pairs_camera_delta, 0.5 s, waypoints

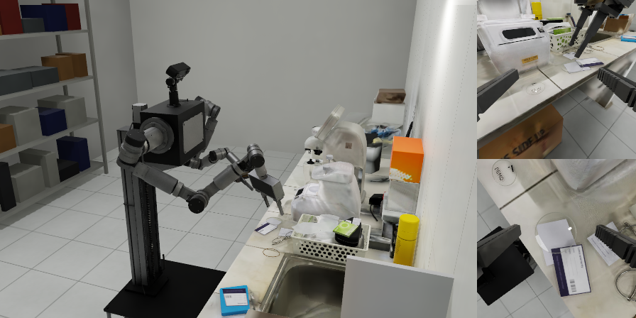R 154 210 1783, 31 79 53, 58 28 -76, 86. L 100 125 1942, 52 52 -68, -84 18 -51, 92. Base. Head 0 33. Camera 877, 0 -94 -34

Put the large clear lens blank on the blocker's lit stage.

R: position x=+1 y=+50 z=+23 rotation rx=-0.3 ry=-0.1 rz=+0.4 | L: position x=+0 y=+0 z=+0 rotation rx=+0.0 ry=-0.1 rz=+0.1 | base forward=+0 left=+0 turn_left=+0.0
